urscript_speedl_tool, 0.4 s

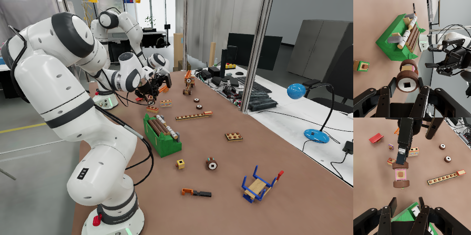R -162 487 993, 20 86 48, 98 -19 -7, 53. L -171 516 1116, -23 39 -89, -11 -92 -37, 51. Camera 716, 0 53 85, 100 0 0

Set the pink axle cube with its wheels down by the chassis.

speedl(in_tool([-0.001, 0.000, 0.000, 0.00, 0.00, 0.00]), a=5) # right
rq_move(99) # right
speedl(in_tool([0.022, 0.008, 0.039, -0.06, -0.09, 0.14]), a=5) # left
rq_move(222) # left
